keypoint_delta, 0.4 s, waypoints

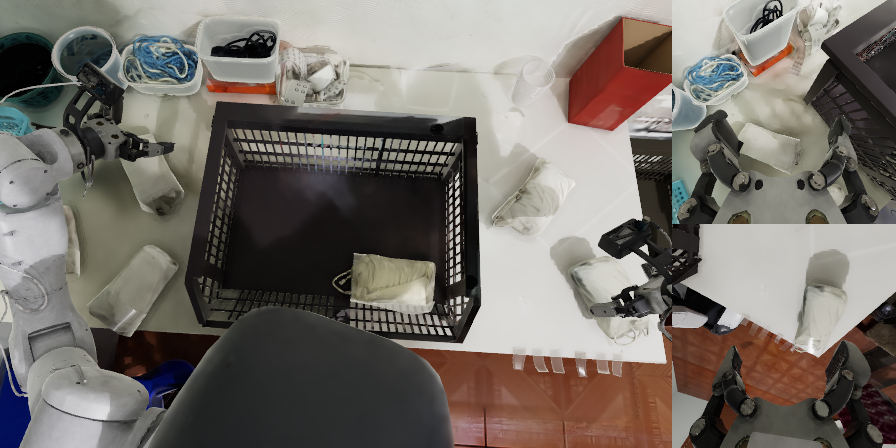R 492 741 100, -14 98 12, 88 7 47, 120. L -353 712 413, 51 58 63, 78 0 -63, 120. Camera 923, 0 96 29, 100 0 0

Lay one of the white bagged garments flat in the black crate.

R569565486504509540532491497
